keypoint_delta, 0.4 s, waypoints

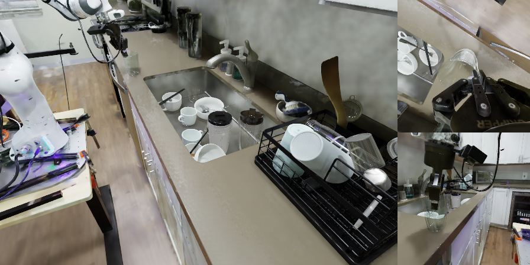R -401 395 1172, 25 97 3, -81 19 56, 10. Camera 499, 0 62 78, 100 0 0

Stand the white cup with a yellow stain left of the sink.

R497488500521496484477506515
